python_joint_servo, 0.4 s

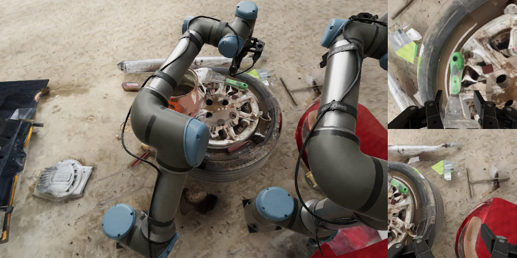R joints -116 -86 -86 -84 106 -25, 439 -560 421, 34 14 -93, 2 -99 -14, 76. L joints -122 -126 -49 -89 92 86, 580 -239 292, 7 -4 -100, -88 48 -8, 54. Camera -160 11 1053, 51 -3 -86, -10 -99 -2
right.servo_j([-2.033, -1.507, -1.510, -1.466, 1.851, -0.438])
right.gripper.move(0.076)
left.servo_j([-2.134, -2.199, -0.864, -1.554, 1.602, 1.506])
left.gripper.move(0.054)

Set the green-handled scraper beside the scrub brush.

left.servo_j([-2.135, -2.213, -0.981, -1.422, 1.600, 1.523])
